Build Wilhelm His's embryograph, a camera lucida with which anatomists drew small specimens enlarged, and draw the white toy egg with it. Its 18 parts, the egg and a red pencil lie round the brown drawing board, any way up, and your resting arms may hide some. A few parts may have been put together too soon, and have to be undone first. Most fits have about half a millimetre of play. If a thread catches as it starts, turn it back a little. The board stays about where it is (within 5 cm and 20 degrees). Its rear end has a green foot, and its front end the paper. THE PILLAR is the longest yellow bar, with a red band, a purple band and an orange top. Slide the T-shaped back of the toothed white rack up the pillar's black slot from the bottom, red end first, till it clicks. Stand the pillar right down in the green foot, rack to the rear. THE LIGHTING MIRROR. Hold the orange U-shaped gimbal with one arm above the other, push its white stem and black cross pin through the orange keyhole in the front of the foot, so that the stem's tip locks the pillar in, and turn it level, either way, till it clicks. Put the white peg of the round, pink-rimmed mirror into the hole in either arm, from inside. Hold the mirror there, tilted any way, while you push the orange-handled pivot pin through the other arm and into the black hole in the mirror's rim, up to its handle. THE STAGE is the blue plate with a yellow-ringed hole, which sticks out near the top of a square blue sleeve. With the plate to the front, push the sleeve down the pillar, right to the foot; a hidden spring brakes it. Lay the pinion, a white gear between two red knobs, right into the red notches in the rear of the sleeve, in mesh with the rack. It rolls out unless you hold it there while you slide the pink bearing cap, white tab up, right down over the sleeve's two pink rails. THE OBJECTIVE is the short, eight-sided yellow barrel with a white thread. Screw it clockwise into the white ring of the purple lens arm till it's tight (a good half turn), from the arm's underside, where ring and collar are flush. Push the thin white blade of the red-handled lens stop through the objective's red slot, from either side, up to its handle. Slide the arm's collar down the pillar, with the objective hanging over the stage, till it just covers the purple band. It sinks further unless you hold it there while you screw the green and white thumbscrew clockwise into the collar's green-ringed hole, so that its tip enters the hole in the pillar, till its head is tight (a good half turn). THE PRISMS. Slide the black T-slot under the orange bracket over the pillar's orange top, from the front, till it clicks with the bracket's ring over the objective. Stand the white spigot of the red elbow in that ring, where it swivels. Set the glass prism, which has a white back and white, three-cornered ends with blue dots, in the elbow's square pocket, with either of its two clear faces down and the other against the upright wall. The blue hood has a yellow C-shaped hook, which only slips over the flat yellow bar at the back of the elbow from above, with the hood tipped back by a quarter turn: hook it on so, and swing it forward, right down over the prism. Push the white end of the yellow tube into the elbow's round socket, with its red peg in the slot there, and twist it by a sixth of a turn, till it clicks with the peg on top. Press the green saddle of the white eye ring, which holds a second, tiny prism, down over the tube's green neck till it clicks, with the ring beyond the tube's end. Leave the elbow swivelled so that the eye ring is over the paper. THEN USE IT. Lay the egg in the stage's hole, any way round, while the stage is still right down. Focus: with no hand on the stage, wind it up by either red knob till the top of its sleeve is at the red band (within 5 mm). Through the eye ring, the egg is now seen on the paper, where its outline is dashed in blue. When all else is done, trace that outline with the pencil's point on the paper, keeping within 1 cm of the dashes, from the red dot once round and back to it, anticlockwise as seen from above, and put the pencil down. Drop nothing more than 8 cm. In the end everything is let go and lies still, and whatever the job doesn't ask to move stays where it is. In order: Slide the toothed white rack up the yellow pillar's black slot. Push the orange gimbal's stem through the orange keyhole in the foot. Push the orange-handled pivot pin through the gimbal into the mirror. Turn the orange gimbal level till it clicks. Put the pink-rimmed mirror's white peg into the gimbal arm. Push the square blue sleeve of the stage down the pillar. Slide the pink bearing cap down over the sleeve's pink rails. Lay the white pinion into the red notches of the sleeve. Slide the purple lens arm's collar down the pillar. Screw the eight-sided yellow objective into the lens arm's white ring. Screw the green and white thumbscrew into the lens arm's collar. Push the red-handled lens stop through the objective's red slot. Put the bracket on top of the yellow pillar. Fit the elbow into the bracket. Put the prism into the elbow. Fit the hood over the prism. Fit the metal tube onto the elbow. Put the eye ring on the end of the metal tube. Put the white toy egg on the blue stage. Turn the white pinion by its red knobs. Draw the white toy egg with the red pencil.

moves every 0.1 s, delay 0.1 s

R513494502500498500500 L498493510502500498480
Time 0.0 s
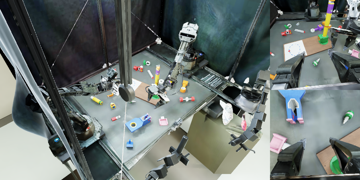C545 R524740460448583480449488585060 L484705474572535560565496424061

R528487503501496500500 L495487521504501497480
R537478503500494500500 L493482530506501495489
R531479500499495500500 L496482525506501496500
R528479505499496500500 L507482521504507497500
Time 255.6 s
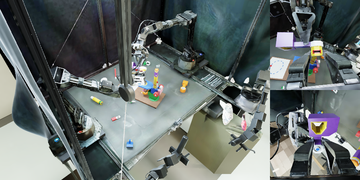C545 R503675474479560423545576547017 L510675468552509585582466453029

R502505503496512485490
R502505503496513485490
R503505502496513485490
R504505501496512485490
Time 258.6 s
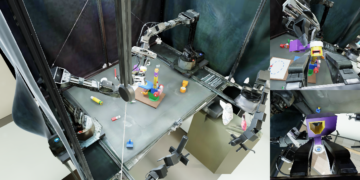C545 R507680475479561423590542509017 L510675469552508585582467453034

R496496500 L502498497
R496496501 L497498485499501499500
R496496501 L491497473
R497497501500500500490 L489502471497505500500
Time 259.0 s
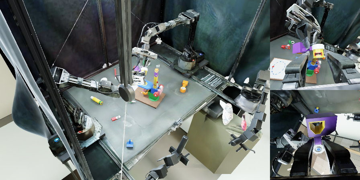C545 R508680475480561424590542509017 L508673467551507586582467454038

R498497501 L488510477495507503500
R499495500502493505490 L490518493493512506500
R501494498505487510490 L494523502491518507500
R502492498506484513490 L494526504493520509500
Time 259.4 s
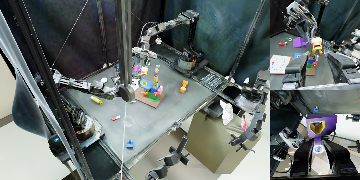C545 R508679475482562423588545515017 L504674461560512579578468446038

R501492499506484514490 L493526500495520510500
R501492499506483514490 L495525493497521511500
R502492500506483514490 L495526490498521511500
R502493500506483514490 L494528490499519511500
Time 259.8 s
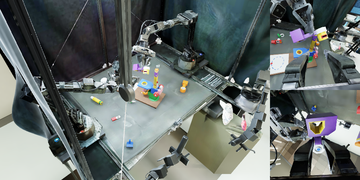C545 R509677474487565425574557536017 L501680461575522563567475430038

R502493501506483514490 L494530490499519511500
R501493501506483514490 L495532490500519512500
R501493502506483514490 L495533492500518513500
R502494502506483514490 L494535495500517514500
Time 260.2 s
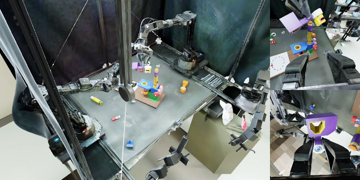C545 R510674474492568427554564554017 L498688459583531546552487416038

R502494502506483514490 L494538497500518514500
R503494502506482514490 L492541503498517514500
R503495502506482513490 L491542507497516513500
R503496502505484512490 L490541512496515510500
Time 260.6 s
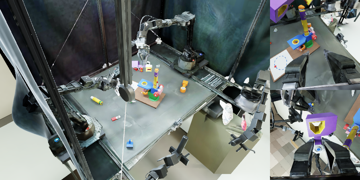C545 R510673475496572431529567568017 L495700460584545531534501406038

R503495503505485511490 L490537516496513508500
R502496502504487509490 L492529517495510505500
R502496502504488509490 L492527517495509502500
R502496502503488509490 L490527518496510501500
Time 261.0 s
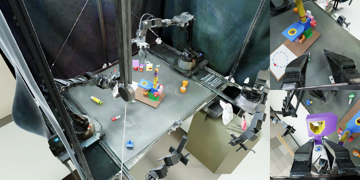C545 R511672476499576435508565575017 L490713466581556517518504402038

R503496502503488509490 L489528520495509500500
R502497501502492506490 L494517513495505499500
R502497502503492506490 L492516511495504496500
R502497502503490507490 L488520513496507494500
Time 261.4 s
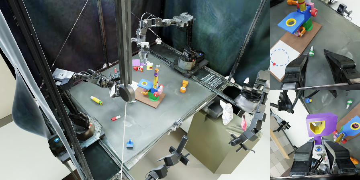C545 R512671477500578437493563578017 L486723472580559507507502400038

R502497503504488508490 L483524518495507493500
R502497502504487509490 L481525516496506490500
R503496503504486509490 L482527512497507488500
R503497503503487508490 L482526510497506488500
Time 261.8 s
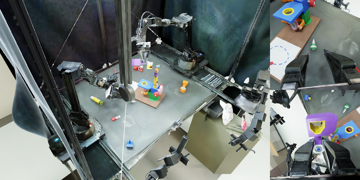C545 R512671478501581441476558578017 L479733476584554497496501400038

R502497504504485509490 L499526507497504488500
R502497505505483511490 L515527503498502489500
R502497504503488507490 L518516500498501492500
R503497503503488507490 L513504499497500494500
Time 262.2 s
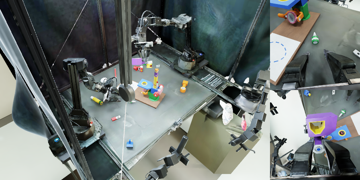C545 R512670480503584445456550574017 L477744479589546492490502401038

R503497505504485509490 L508496500498499496500
R503498506505481511490 L506494500498499496500
R503498506506481511490 L505494499498499497500
R503498506506481510490 L505495499498499497500
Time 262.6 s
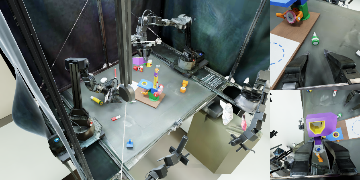C545 R513670482504587450437541566017 L479745479589544491489502401038

R504498506506481510490 L504496499498499497500
R504498506505480510490 L503497499
R503498506505480510490
R503499506506480509490
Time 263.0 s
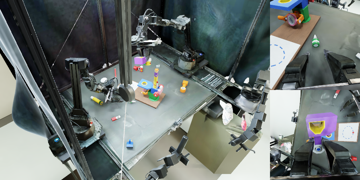C545 R514670484505590457418528549017 L480744479591542491490501401038

R504500506506480508490
R505500505505480508490
R504500505505480508490
R504500504505480508490
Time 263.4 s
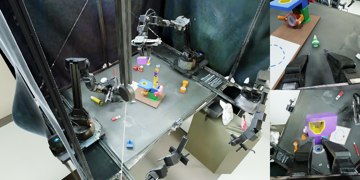C545 R515670487505593464405516527017 L480744479591541491490501400038

R505500504506480507490
R505502504506480507490
R506502503506479507490
R505503503505479506490
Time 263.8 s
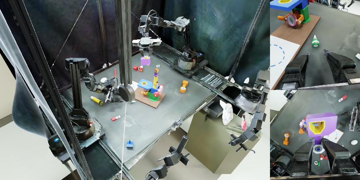C545 R516671488505596472400506502017 L480744479591541491490500400038

R506504502505480505490
R506504502506480505490
R506504502506480505490
R506504503506479505490
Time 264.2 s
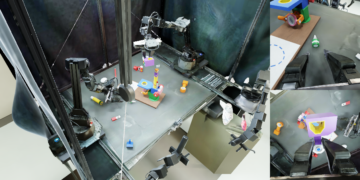C545 R518672489505598479403500476017 L480744479591541491490500400038

R506504503506479505490
R507505503506479504490
R508505504506479503490
R508506504506479502490
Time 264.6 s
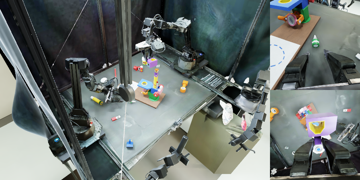C545 R519674489503599486414496450017 L480744479591541491490500400038

R508506504507480502490
R507507504507480503490
R506509503506479503490
R505511504505485502490
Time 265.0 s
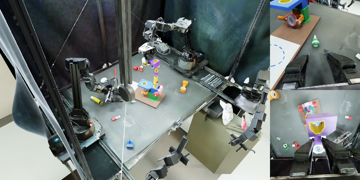C545 R520677490503600494431497428017 L480744479591541491490500400038

R505508505503492501490
R505505505502496501490
R505504505502496500490
R505504505502496500490
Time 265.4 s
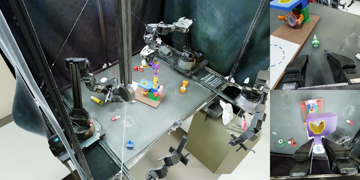C545 R521681490502600497440499420017 L480744479591541491490500400038

R505505505502496500490
R505504504501497500490
R505501504
R505498503
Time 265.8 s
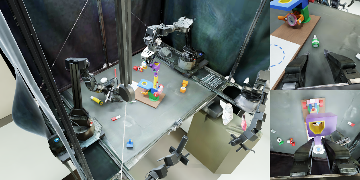C545 R521683491502600499443501418017 L480744479591541491490500400038

R505497503
R504497503
R504497503
R504497503
R503497502
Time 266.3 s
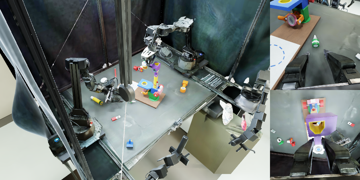C545 R521683491502600499443500418017 L480744479591541491490500400038

R502499501
hold
hold
hold
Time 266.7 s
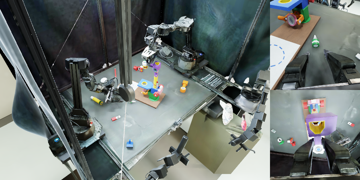C545 R522683491502600499443500418017 L480744479591541491490500400038

hold
L508504498501500501500
L516508496
L517509495500502501500
L515508496
L512507499
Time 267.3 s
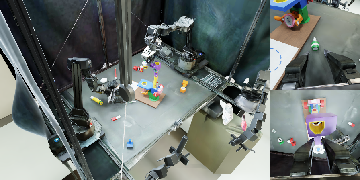C545 R522683491502600499443501418017 L484746478590542490489500401038

L508505501
L508504502
L507503503
L509503503
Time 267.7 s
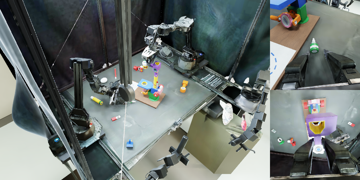C545 R522683491502600499443501418017 L487748477590542490489499401038

L507502503
L507503504502499499500
L507504505
L507504505
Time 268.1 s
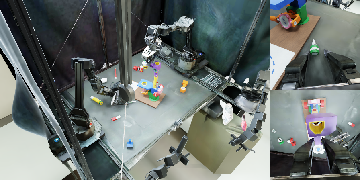C545 R522683491502600499443501418017 L489749477590542490490499401038

L505502504
L503500504
L502500504
L501500504
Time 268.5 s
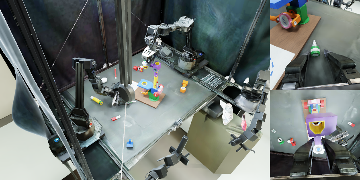C545 R522683491502600499443501418017 L491749477590542491490500401038

L501500503
L501500503
L501501502
hold
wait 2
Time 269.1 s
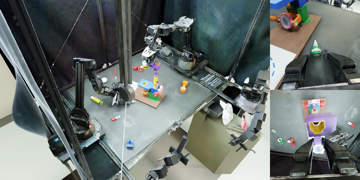C545 R522683491502600499443501418017 L491749478590542491490501401038

L500499501500499500461
L500500500500499500461
L500500500500500500476
L500500499499500500478
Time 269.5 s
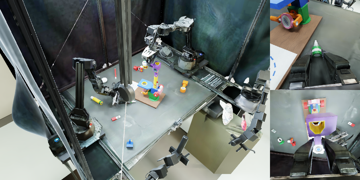C545 R522683491502600499443501418017 L491749478591542492490501400023

L500500499499500500478
L500500498499500500478
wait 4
L504484494500499506490
L508468488500498513490
L514465485503495517490
L516472485504491518490
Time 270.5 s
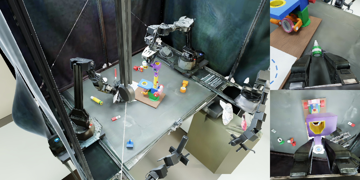C545 R522683491502600499443501418017 L493743476586550493493498400023

L515478487504487516490
L514479490505483513490
L512478493506481509490
L511476495506479506490
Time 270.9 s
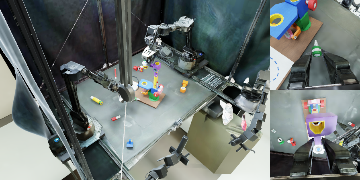C545 R522683491502600499443501418017 L499735471575566508509502400023

L511474497505478502490
L510472499504478499490
L511472499503478496490
L511471500503478495490
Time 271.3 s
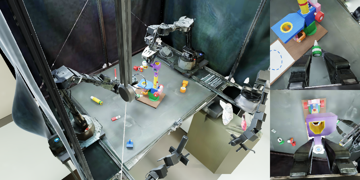C545 R522683491502600499443501418017 L503726469568566530535506407023

L512471500502478493490
L514470499501479491490
L516468499500479489490
L518466499501480488490
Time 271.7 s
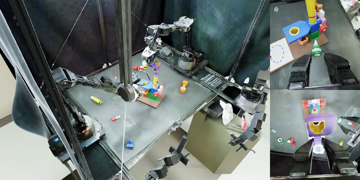C545 R522683491502600499443501418017 L507718467564561547558503419023

L519465497502481487490
L519465495501482486490
L516465493501483485490
L515465492501484485490
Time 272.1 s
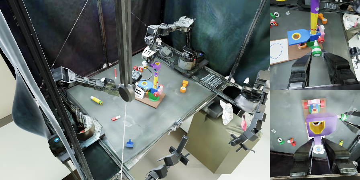C545 R522683491502600499443501418017 L513708464560552561575491434023

L515468497500484485490
L516469501499485484490
L513479509500490490490
L511487512501496495490
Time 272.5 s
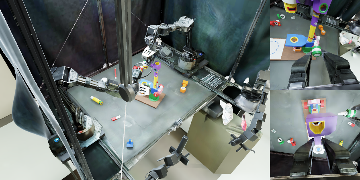C545 R522683491502600499443501418017 L517699462557543570582474449023

L509493513
L507494514
L506493515
L506493514
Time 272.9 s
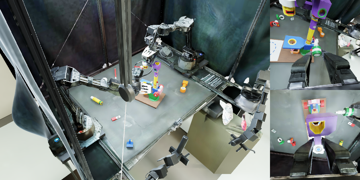C545 R522683491502600499443501418017 L520698464557542570582472450023

L506493514
L504494512
L503493510503498500490
L502494508
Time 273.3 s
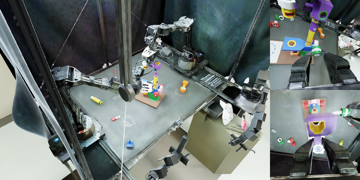C545 R522683491502600499443501418017 L521698466557542570582472450023

L502494507
L502493506
L501493507
L501495505
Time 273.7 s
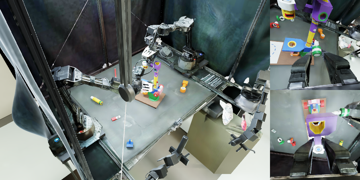C545 R522683491502600499443501418017 L522697467557542571582472451023

L500497504
L500498502
hold
hold
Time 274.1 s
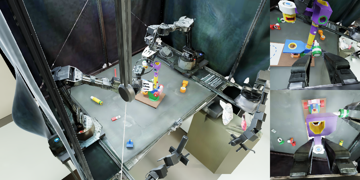C545 R522683491502600499443501418017 L522696468556541572583473451023

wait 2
R499502501499500501490
R497504500498500501490
R498505501
R500506502
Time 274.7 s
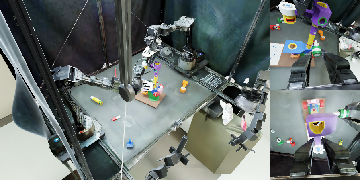C545 R522684491501600498444499417017 L522696468556541572583473451023

R500505502
R499504502
R499505502
R499505502
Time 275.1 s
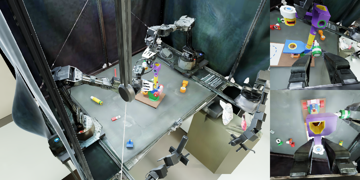C545 R522685491501600498444499417017 L522696468556541572583473451023

R499504502
R499505502
R499504502
R499501502
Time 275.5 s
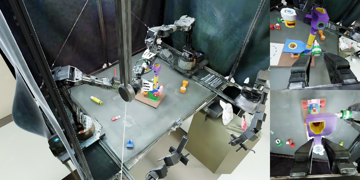C545 R522687491501600498444499417017 L522696468556541572583473451023

R499500502
R499500502
R499500502
R499500502
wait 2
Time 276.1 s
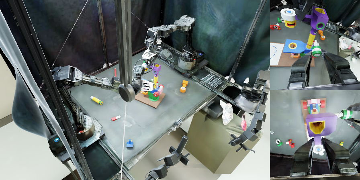C545 R522687492502600498444499417017 L522696468556541572583473451023

hold
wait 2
R501501499500500502490
R501500497500501505490
R499506497501501505490
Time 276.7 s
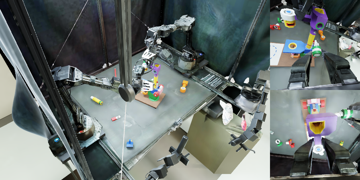C545 R522687492500600497443498418017 L522696468556541572583473451023

R500513497501501503490
R501518498
R500517499
R501515499
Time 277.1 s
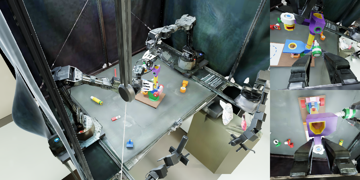C545 R521691492497600498443496418017 L522696468556541572583473451023

R500514499
R500512500
R500511500
R500509500
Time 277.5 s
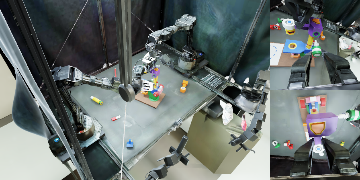C545 R521695492497600498443497418017 L522696468556541572583473451023

R501508500501501499490
R502507500500501497490
R502506500
R501505500
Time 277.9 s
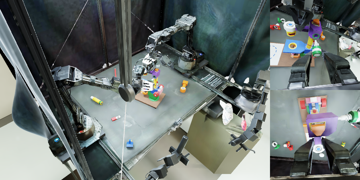C545 R522697492498600498443497418017 L522696468556541572583473451023

R500504500
R500504500
R500504500
R500504500
R500503500
R500503500
R499503500
R500503499
R500502499
hold
